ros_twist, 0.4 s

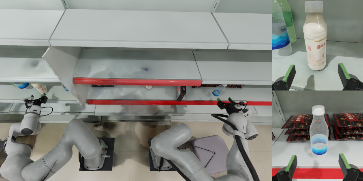R 345 -759 130, 96 5 -28, 5 -100 0, 86. L 388 770 72, 96 23 -15, 24 -97 0, 86. Camera -179 -33 1054, 53 -2 -84, 0 -100 2

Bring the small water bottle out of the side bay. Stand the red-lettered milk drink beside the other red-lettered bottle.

right_twist: {linear: {x: 0.039, y: -0.007, z: -0.004}, angular: {x: 0.00, y: -0.05, z: -0.02}}
right_gripper: {position: 0.086}
left_twist: {linear: {x: 0.047, y: 0.015, z: -0.001}, angular: {x: -0.02, y: 0.00, z: 0.01}}
left_gripper: {position: 0.085}
